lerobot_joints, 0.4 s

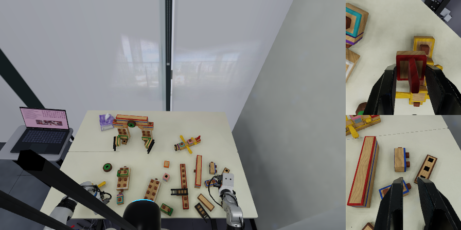R joints 10 -62 -46 -18 77 62 -8, 271 -349 150, 83 -12 -55, -15 -99 -1, 16. L joints -79 101 -84 0 7 -48 -63, 209 275 75, 2 -3 -100, -59 81 -3, 31. Camera -62 -68 1000, 68 -4 -73, -3 -100 2
{"right_j1.pos": 10.1, "right_j2.pos": -62.1, "right_j3.pos": -45.6, "right_j4.pos": -18.1, "right_j5.pos": 77.2, "right_j6.pos": 61.6, "right_j7.pos": -8.2, "right_grip.pos": 19, "left_j1.pos": -79.1, "left_j2.pos": 101.3, "left_j3.pos": -84.2, "left_j4.pos": 0.4, "left_j5.pos": 7.0, "left_j6.pos": -47.7, "left_j7.pos": -62.7, "left_grip.pos": 37}

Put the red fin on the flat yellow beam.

{"right_j1.pos": 10.1, "right_j2.pos": -62.1, "right_j3.pos": -45.6, "right_j4.pos": -18.1, "right_j5.pos": 77.2, "right_j6.pos": 61.6, "right_j7.pos": -8.2, "right_grip.pos": 19, "left_j1.pos": -76.7, "left_j2.pos": 101.6, "left_j3.pos": -85.3, "left_j4.pos": 2.4, "left_j5.pos": 11.5, "left_j6.pos": -50.4, "left_j7.pos": -58.7, "left_grip.pos": 0}
